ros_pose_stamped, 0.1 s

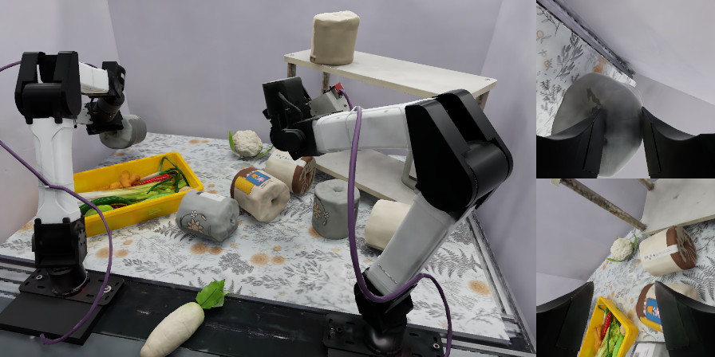R 340 -83 258, 98 -5 -20, -19 -61 -77, 74. L 504 510 145, 35 67 -65, 45 48 75, 38. Camera -446 -198 597, 84 18 -52, 21 -98 0
right_pose: {position: {x: 0.3396, y: -0.0826, z: 0.2583}, orientation: {x: -0.689, y: 0.357, z: -0.573, w: 0.263}}
right_gripper: {position: 0.0739}
left_pose: {position: {x: 0.5038, y: 0.5100, z: 0.1446}, orientation: {x: 0.295, y: 0.859, z: 0.413, w: 0.064}}
left_gripper: {position: 0.0384}

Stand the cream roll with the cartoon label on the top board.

right_pose: {position: {x: 0.3152, y: -0.0809, z: 0.2085}, orientation: {x: -0.641, y: 0.455, z: -0.547, w: 0.289}}
right_gripper: {position: 0.0736}
left_pose: {position: {x: 0.5063, y: 0.5124, z: 0.1496}, orientation: {x: 0.286, y: 0.859, z: 0.418, w: 0.073}}
left_gripper: {position: 0.0000}
